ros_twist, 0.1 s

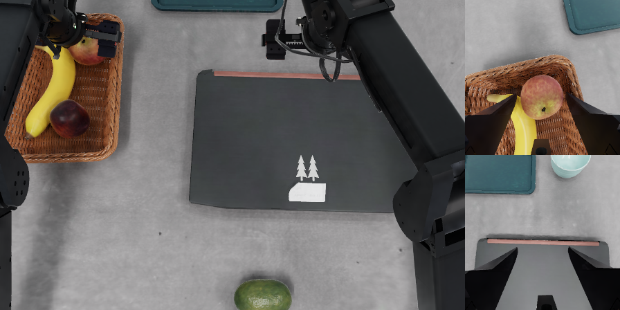R 523 -150 134, 45 0 -89, 0 -100 0, 84. L 586 241 68, 41 -9 -91, -21 -98 0, 80. Camera -3 -4 848, 42 -2 -91, -1 -100 1

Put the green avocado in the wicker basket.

right_twist: {linear: {x: 0.000, y: 0.000, z: 0.000}, angular: {x: 0.00, y: 0.00, z: 0.00}}
right_gripper: {position: 0.084}
left_twist: {linear: {x: -0.105, y: -0.018, z: 0.085}, angular: {x: 0.01, y: 0.06, z: -0.08}}
left_gripper: {position: 0.081}
